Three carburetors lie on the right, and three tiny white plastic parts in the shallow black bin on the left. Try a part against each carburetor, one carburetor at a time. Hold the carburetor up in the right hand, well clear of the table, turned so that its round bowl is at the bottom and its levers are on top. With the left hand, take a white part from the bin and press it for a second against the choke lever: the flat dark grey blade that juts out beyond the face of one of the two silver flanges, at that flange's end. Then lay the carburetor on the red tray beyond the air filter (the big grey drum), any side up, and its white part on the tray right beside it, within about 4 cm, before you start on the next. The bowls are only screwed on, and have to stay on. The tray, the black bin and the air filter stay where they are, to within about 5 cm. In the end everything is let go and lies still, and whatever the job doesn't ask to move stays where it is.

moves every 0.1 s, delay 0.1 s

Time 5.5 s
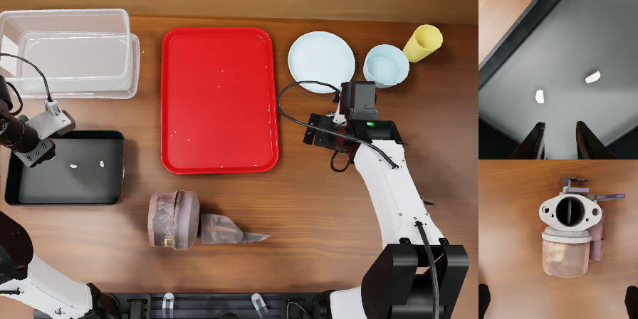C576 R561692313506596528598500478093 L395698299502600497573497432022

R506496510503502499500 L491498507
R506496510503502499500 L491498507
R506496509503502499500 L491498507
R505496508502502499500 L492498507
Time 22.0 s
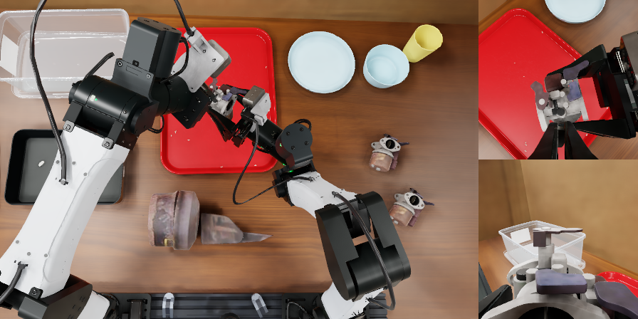C576 R493664324419496558558510581063 L490643318545579542571496430007

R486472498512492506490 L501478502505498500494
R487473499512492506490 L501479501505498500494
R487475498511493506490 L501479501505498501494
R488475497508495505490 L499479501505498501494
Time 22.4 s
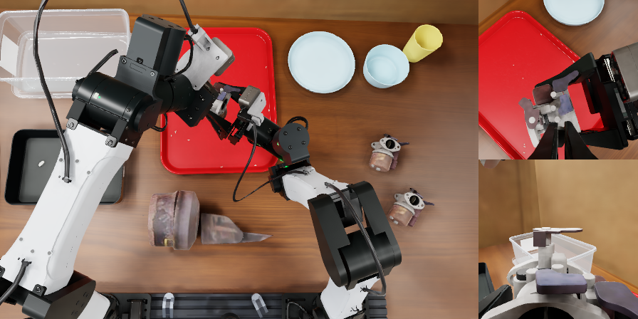C576 R489662323415488552551506586063 L491642318545579542571496430007

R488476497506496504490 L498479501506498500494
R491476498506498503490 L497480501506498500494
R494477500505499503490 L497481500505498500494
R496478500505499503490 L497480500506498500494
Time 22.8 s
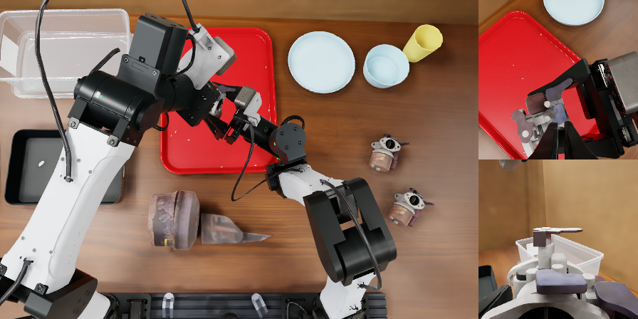C576 R487661323414486549549505587063 L491641319545579542572497430007

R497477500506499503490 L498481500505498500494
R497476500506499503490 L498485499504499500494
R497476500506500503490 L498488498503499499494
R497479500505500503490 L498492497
